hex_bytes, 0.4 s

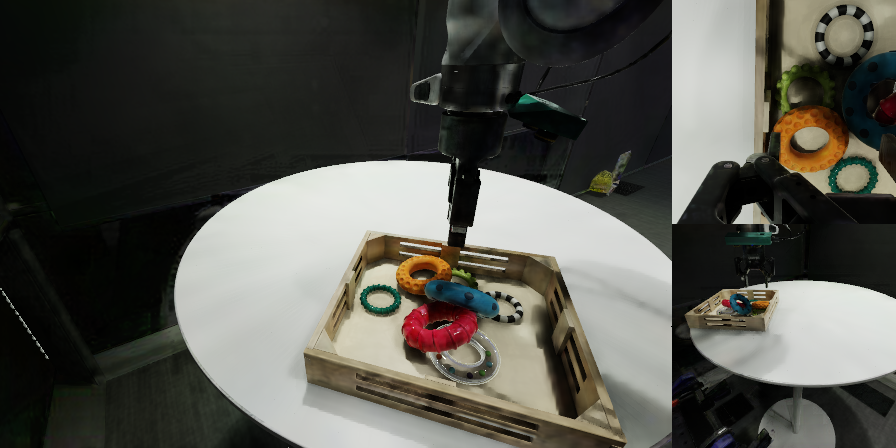R 164 246 405, 0 100 -2, -30 -2 -95, 74. Camera 357, -2 49 87, 100 4 0

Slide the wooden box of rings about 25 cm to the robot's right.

9F86CA8178057EC85727B
